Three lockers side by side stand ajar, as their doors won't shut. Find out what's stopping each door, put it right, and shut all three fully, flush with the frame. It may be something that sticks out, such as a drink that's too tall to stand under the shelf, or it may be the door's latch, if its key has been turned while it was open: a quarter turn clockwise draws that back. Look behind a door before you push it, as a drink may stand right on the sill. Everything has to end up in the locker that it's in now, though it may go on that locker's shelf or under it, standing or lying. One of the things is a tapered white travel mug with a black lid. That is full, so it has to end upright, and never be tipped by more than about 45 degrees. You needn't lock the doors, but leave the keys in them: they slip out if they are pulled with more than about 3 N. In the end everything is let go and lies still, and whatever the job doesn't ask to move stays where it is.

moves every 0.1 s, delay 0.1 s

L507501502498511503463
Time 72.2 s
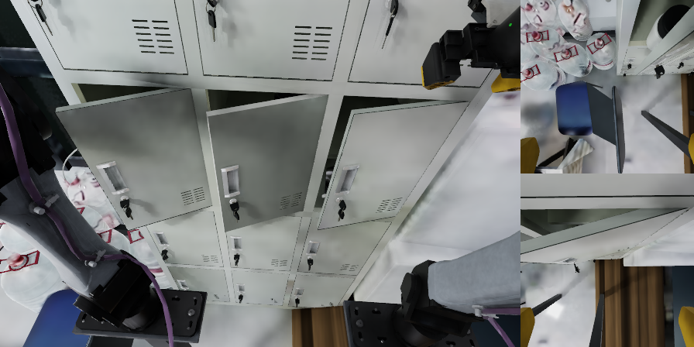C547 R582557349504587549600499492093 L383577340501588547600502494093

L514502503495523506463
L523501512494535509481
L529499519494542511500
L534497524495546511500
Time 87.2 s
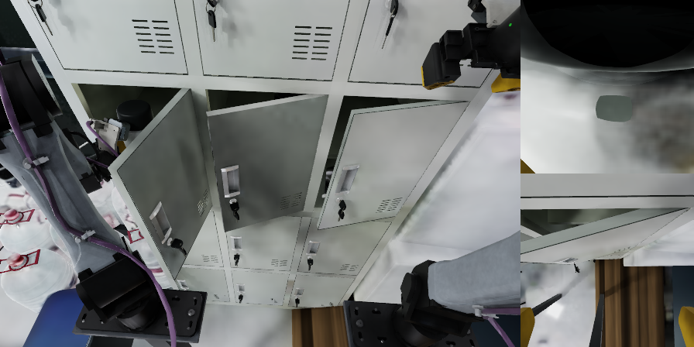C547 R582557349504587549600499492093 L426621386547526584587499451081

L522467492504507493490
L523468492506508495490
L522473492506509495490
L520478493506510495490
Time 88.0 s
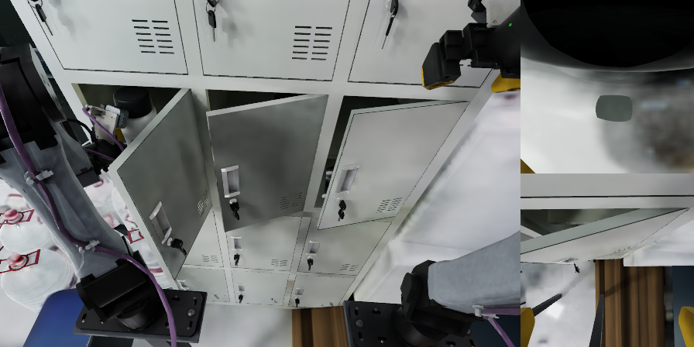C547 R582557349504587549600499492093 L428613386545525586589498454080

L517486494506511496490
L515485495506510497490
L514486495506510498490
L511488496505508499490
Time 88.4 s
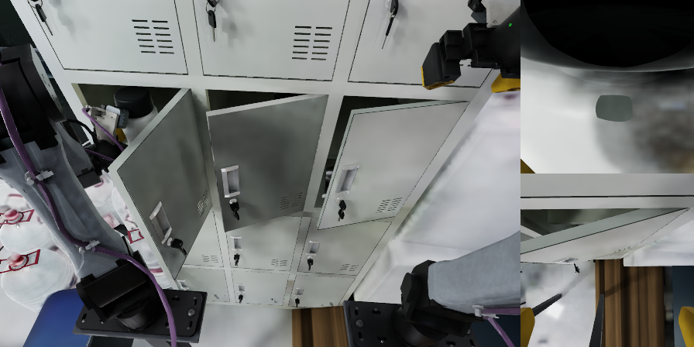C547 R582557349504587549600499492093 L430612385547523585588497452080

L509492497504507499490
L506496498502505499490
L504499498501503499490
L502501499
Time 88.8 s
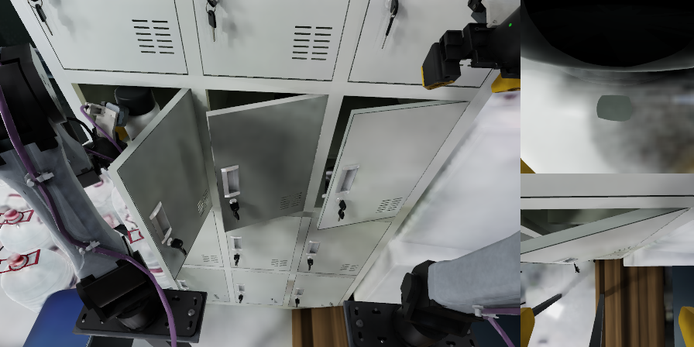C547 R582557349504587549600499492093 L433609384553519583584498446080

hold
L499503500
L499503500
L499503500
L499503500
L499503500
L499503500
L499503500
L499503500
L495504511499495499490
L491504522498491499490
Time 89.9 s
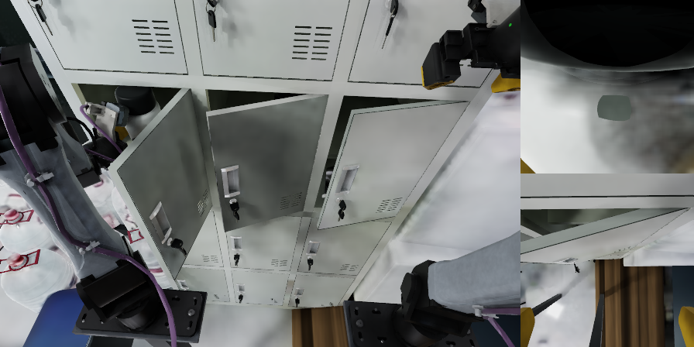C547 R582557349504587549600499492093 L433608384554518582584498446080

L491505534498490499490
L490501542499490500490
L489496546502491502490
L490493545503491503490
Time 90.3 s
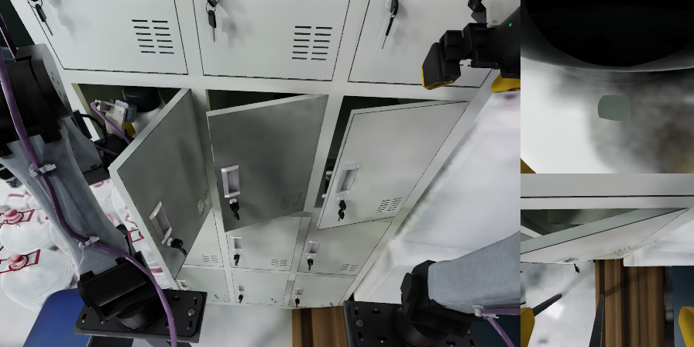C547 R582557349504587549600499492093 L434611392551520584586494449080

L491493540504491503490
L492493537505491503490
L493498529504493503490
L495503522502495502490
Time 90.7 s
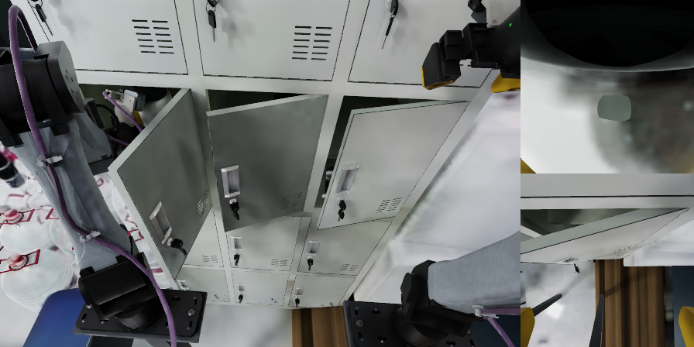C547 R582557349504587549600499492093 L436611402548520586588496452080

L493503515502495502490
L492502512501495501490
L492502510501496501490
L492502509500496501490
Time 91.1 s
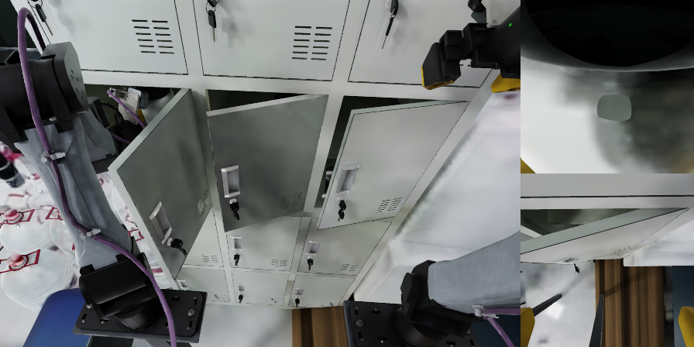C547 R582557349504587549600499492093 L436611404547519586588496452080

L492502509501496502490
L492502509500496502490
L493502507500496502490
L495502504500497501490
